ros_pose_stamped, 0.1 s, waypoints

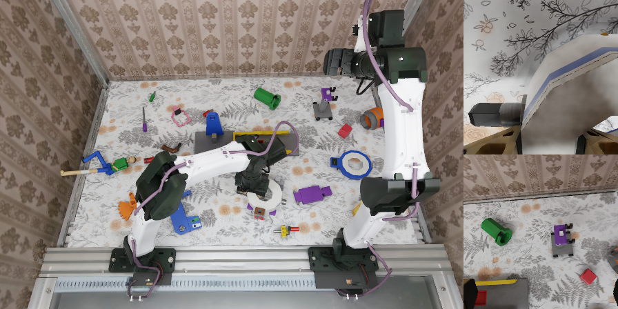R 427 -292 378, 72 2 -70, -5 -100 -7, 90. L 198 -40 68, -6 -6 -100, -26 -96 7, 32. Camera -158 1 948, 49 3 -87, 0 -100 -3
right_pose: {position: {x: 0.4268, y: -0.2924, z: 0.3778}, orientation: {x: -0.921, y: 0.036, z: -0.388, w: 0.025}}
right_gripper: {position: 0.0900}
left_pose: {position: {x: 0.1980, y: -0.0400, z: 0.0678}, orientation: {x: 0.990, y: -0.133, z: -0.024, w: 0.034}}
left_gripper: {position: 0.0316}

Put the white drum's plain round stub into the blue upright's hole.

right_pose: {position: {x: 0.3984, y: -0.2643, z: 0.3987}, orientation: {x: -0.907, y: 0.069, z: -0.414, w: 0.043}}
right_gripper: {position: 0.0863}
left_pose: {position: {x: 0.2095, y: -0.0421, z: 0.1243}, orientation: {x: 0.990, y: -0.089, z: -0.028, w: 0.103}}
left_gripper: {position: 0.0000}
